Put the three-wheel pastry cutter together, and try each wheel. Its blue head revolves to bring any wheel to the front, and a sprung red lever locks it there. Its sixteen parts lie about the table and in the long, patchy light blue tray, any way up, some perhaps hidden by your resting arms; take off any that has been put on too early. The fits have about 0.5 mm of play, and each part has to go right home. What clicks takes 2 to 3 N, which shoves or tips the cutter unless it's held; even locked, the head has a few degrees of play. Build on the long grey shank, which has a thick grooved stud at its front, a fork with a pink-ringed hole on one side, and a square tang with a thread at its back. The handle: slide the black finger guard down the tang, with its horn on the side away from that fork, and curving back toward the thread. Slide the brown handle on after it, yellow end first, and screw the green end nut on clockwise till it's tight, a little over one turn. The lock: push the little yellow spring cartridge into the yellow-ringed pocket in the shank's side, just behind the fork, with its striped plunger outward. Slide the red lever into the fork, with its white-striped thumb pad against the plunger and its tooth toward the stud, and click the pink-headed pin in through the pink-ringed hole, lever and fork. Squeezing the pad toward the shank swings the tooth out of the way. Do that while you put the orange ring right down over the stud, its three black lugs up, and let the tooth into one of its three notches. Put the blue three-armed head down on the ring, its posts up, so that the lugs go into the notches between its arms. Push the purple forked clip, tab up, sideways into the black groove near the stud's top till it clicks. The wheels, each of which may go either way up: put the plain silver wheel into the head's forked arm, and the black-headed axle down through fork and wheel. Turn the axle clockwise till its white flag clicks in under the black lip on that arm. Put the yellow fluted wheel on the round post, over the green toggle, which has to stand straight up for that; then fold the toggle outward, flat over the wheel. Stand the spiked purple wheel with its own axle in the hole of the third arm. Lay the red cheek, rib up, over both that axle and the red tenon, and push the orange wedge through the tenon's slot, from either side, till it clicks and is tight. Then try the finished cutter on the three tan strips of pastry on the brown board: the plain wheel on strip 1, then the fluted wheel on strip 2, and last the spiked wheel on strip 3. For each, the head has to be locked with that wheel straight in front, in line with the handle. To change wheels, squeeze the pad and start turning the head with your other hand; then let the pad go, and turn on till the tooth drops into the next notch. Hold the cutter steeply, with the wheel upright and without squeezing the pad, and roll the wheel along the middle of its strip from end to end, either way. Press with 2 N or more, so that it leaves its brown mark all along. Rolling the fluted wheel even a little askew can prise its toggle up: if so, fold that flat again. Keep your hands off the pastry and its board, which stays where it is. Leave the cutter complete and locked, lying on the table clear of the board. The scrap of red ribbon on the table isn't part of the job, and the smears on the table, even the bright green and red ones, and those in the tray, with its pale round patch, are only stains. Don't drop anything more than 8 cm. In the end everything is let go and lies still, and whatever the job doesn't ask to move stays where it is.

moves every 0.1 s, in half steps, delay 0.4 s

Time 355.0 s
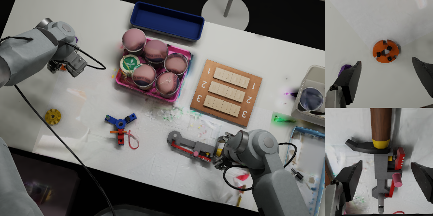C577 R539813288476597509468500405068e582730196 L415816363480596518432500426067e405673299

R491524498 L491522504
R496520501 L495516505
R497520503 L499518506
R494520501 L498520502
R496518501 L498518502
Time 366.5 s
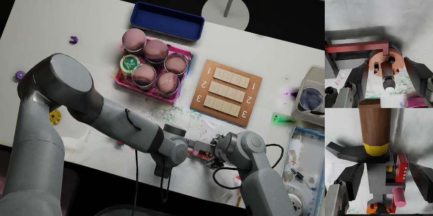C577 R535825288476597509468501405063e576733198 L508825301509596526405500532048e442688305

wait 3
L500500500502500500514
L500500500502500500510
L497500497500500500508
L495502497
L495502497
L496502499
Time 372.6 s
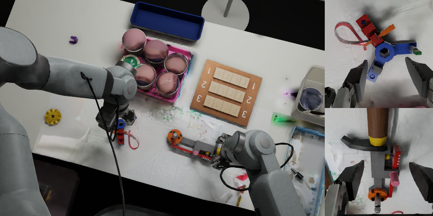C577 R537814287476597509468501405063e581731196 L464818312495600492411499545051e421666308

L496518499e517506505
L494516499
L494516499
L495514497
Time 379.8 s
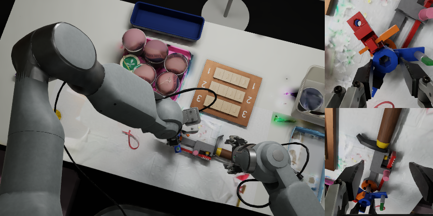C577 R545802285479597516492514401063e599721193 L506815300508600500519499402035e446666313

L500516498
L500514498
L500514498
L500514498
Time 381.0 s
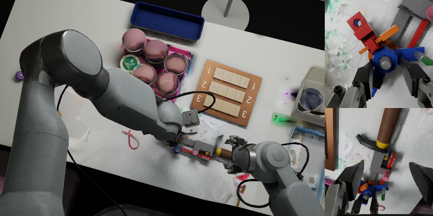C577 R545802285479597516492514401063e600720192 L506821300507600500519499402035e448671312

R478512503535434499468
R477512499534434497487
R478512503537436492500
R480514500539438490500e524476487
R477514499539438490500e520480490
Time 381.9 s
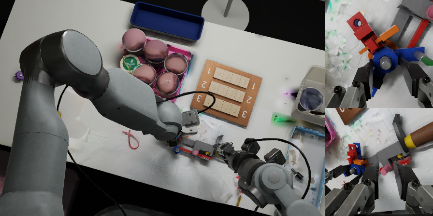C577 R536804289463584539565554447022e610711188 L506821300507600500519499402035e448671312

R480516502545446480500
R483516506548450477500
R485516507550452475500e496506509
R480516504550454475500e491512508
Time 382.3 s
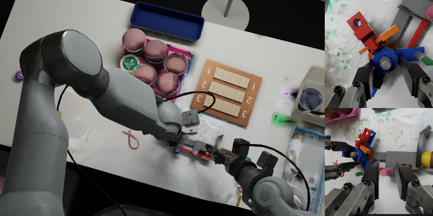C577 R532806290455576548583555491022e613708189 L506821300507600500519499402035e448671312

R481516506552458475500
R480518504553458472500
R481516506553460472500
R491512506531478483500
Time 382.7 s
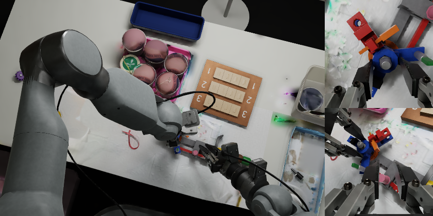C577 R527807292448564557585534540022e613708192 L506821300507600500519499402035e448671312

R502512502507496494500
R505502505
R501500506
R501500506
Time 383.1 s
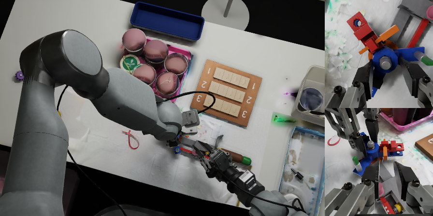C577 R523809292443553563575502566022e611711194 L506821300507600500519499402035e448671312

R501500504
R503500503
R503500503
R503500503
R503500503
R503500503
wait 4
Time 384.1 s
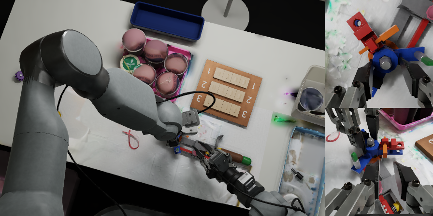C577 R524809293443553563575502566022e611711195 L506821300507600500519499402035e448671312

R486510513500500498500
R476516523
R473516526502498498500
R485514515
R490514512
R490514510
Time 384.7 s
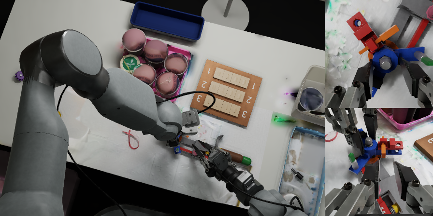C577 R521811295443553563575502566022e610713196 L506821300507600500519499402035e448671312

R490512510
R489510506
R489510506
R491510506
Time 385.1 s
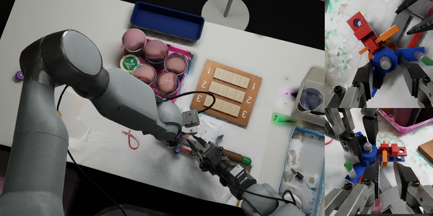C577 R518813299444553563575501566022e606716199 L506821300507600500519499402035e448671312

R493508506
R493508506
R494504501
R498504498
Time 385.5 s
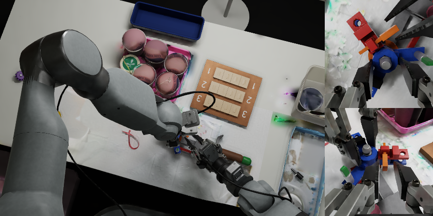C577 R517815301444553563575501566022e604718200 L506821300507600500519499402035e448671312

R497502497
hold
hold
hold
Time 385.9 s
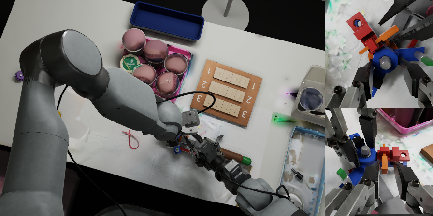C577 R516815301444553563575501566022e603718201 L506821300507600500519499402035e448671312

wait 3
R496500499
R495500497
R495500497500500500478
R498502498500500500478
R500502498500500500487
R500502498500500500495
R500502498500500500495
R500502498500500500495
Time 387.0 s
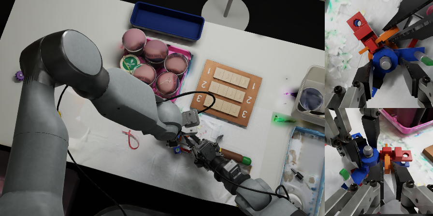C577 R516815301444553563575500566006e603718201 L506821300508600500519499402035e448671312

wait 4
R503502493
R508502488
R510502488
R510502488
R509500486
R509502486
R510502488
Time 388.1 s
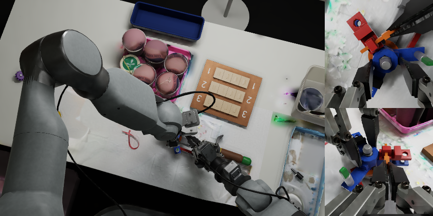C577 R517816300444553563575500566006e604718200 L506821300508600500519499402035e448671312

R509502486
R509500486
R510500488
R509502486
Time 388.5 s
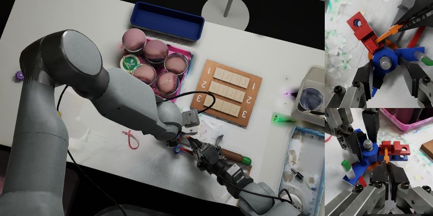C577 R518816298444553563575500566006e605717199 L506821300508600500519499402035e448671312

R510502488
R510500488
R512500489
R510500490
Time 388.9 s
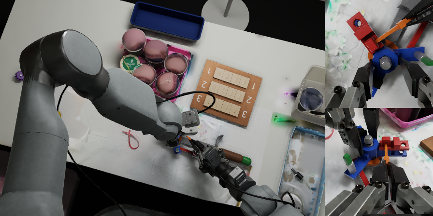C577 R520816296444553563575500566006e606716198 L506821300508600500519499402035e448671312

R505496497
R502496502
R503496503
R503496503
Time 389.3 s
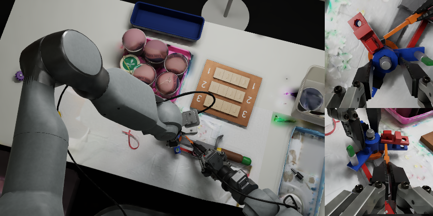C577 R521816294444554563575500567006e607715197 L506821300508600500519499402035e448671312

R503496503
R503496503
R501498504
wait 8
L500502498500500500514
L500502498500500500509
L500502498500500500508
L500500502
hold
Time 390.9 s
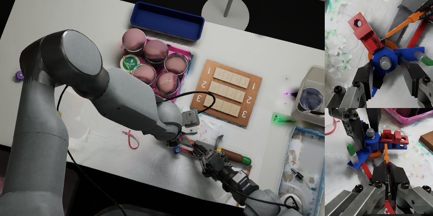C577 R522816294444553563575500567006e607715197 L506821300508600500519499402036e448671312

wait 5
R538486465498520498495 L496458499
R577472430495540497495 L490420500
R588482393491546498495 L462402496508524500484
R578486396494546499495 L434406489516548501484
R582494403498546502495 L403424494517558505488
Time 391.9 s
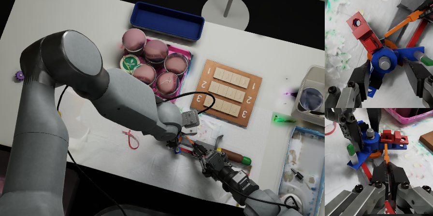C577 R525814294448553567579499562006e609713193 L505819299507600500518499402043e447667312

R588504402500546502495e488474417 L391436515518560506500e490386500
R588528402500544502495e471492422 L383456547518558508500e499398494
R586544406502544502495 L380468568519556510500
R561564432500528500495 L381484583521554512500
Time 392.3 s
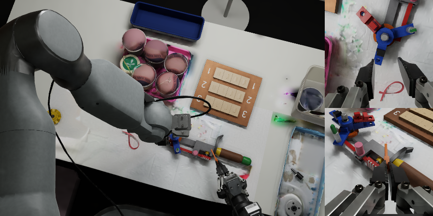C577 R546811273477555580596500528006e611706176 L492800301509599510485511402028e442649314

R534574458498514498495 L382490588521552514500
R517546484500506498495e464524485 L385496594520550516500
R507518494e478508484 L391498601520550516500e487486497
R505502495 L391500601520550516500e475498497
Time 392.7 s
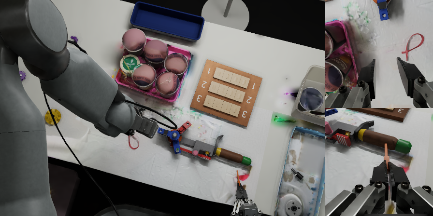C577 R559820259496553585600501504006e606706166 L471794315510597520445522419028e441635313

R501502496 L390502599520548516500
R499502496 L395506602520546518500
R499502496 L395512604521546520500e472530502
R499502496e491498486 L407524603519546521500e460546502
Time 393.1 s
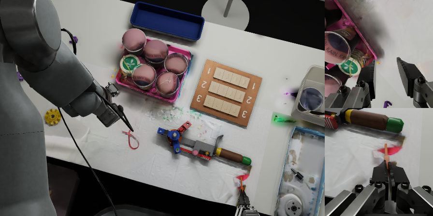C577 R561823258498553585600501502006e601709164 L454794331510595528420524445028e440632313

R499502496e488498484 L410532607518540519500
R501502496 L431548609518540519500
L436562612519542521500e484598501
L452574610519542523500e478616494
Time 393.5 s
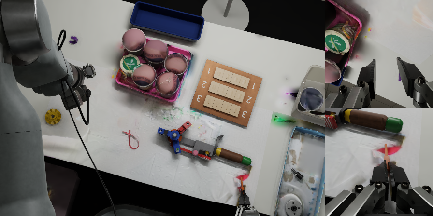C577 R561823258498553585600501502006e601709163 L435796351509592538404518480028e438638313

R497502497 L453576614519536521500
L476548569511522512500
Re492500490 L491516526505508503500
Re494498489 L499500504
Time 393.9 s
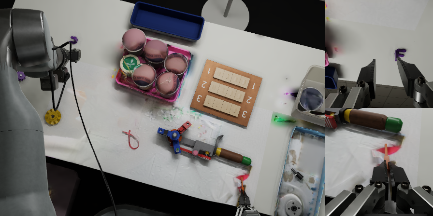C577 R561823258498553585600501502006e600709162 L423809375510588547401503515028e435655313

hold
hold
hold
hold
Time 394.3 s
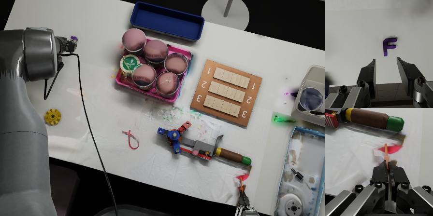C577 R561824258498553585600501502006e599709161 L421813381510587549402499521028e434665312

R500504500
R500508500
R500510502
R501510504
R501510504
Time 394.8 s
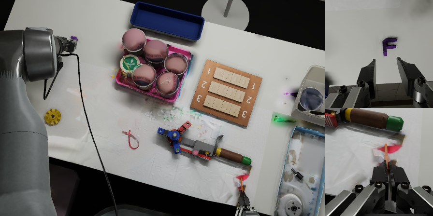C577 R561824257498553584600501502006e599709161 L421813381510587549402500521028e434665312

R500510502e481508490
R500500500
R500500500500500500495
hold
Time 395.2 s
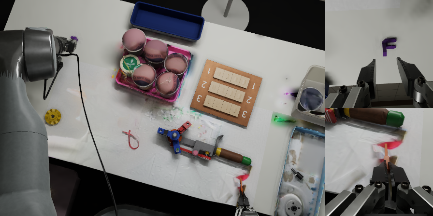C577 R561826257498553585600501502006e597710161 L421813381510587549402500521028e434665312

hold
R500500502500500500514
R500500502500500500511
R500500502500500500509
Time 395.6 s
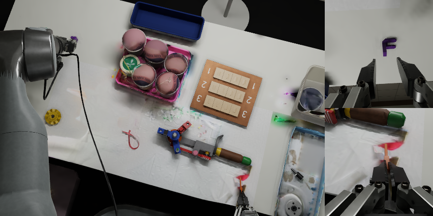C577 R560826258497553585600501503006e596711160 L421813381510587549402500521028e434665312

hold
hold
hold
hold
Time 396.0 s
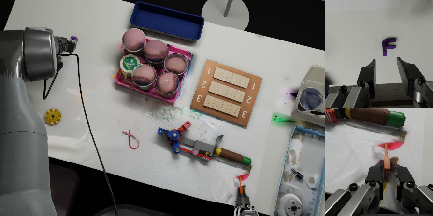C577 R560826258497553585600501503015e596711160 L421813381510587549402500521028e434665312

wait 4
R500482469 L502500500
R500462441500498498500 L502500502500498502500
R497454447498480480533 L500500502
R491452477497462466533e544446485 L504500499e466494495
R496450511499454455523e551450501 Le460492492
R498454521498450451506 L502496502
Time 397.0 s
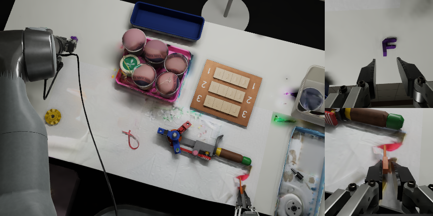C577 R561823253498553585600500503016e599707158 L420813381509587549402499521028e433665312

R496458528500446451500 L506498501
R492460530502446451500
R490470531504444452500 Le481498496
R488476531505444454500 Le478498494
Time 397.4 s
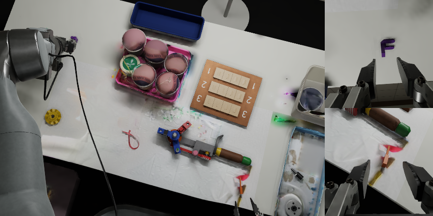C577 R561815251488558580589470535047e608698158 L421813381509586549402499521028e429664311

R494482532507444454500
R493484532509442455500
R494488532511440457500
R496490531512440459500
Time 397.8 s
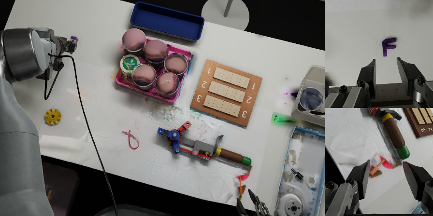C577 R560810256479564574552443564047e617691165 L420813381509587549402498521028e427664311

R496494531514440458500e514494526
R497496533516440460500e509498523
R494496532518440461500
R499496533518440461500 Le487500497
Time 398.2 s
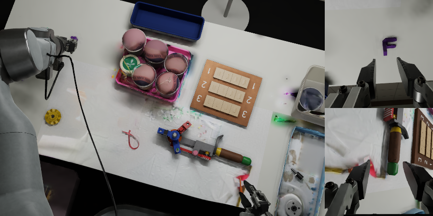C577 R558808261469568567501430571047e623687172 L421813381509587549402499520028e426664310

R498500527519438463500 Le487500497
R500498531522438467500
R502502528522438469500
R500502529524438468500
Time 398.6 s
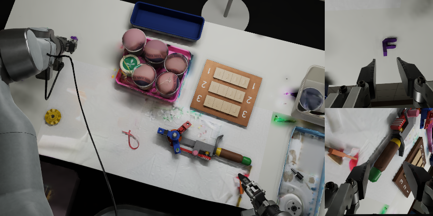C577 R557808267461570559452429552047e625687177 L421813381509587549402498521028e426664310

R498504529526438470500
R496506529527436472500
R498510529528436476500
R500512529530438477500
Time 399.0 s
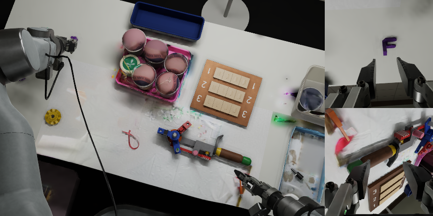C577 R557808273451572550419442504047e626688185 L421813381509587549402499520028e425664310

R503518526530438477500
R501518524530438479500
R501520526533438483500e488526539
R503524522535436482500e486526542
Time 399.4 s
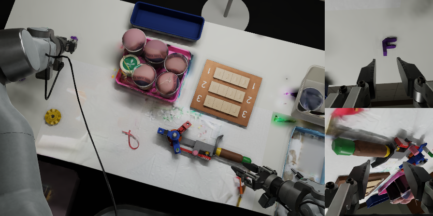C577 R556809278444572542418459460047e626690192 L421813381509587549402499520028e425664310

R505528522536438484500
R505528523534438485500
R507520513518464490500
R508508507503490497500e500498520
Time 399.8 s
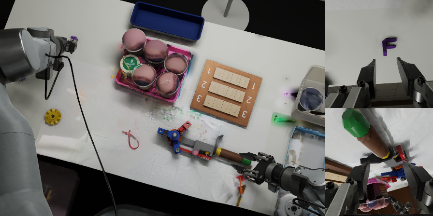C577 R555813282436571531443484419047e624694200 L421813381509587549402499520028e425664310

R503504497e504494509
R502504498
hold
hold
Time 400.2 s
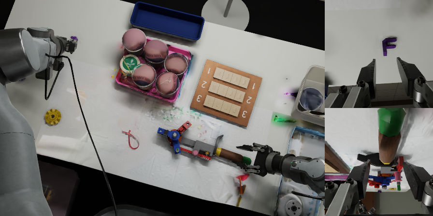C577 R555816285433570524467500406047e622697207 L421813381509587549402499520028e425664310

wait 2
R484512503 L500518510
R473522506500498500500 L502532518504500501500
R466526505 L505534522
R482520502e497498533 L505522515
R490518502e502490536 L503514516
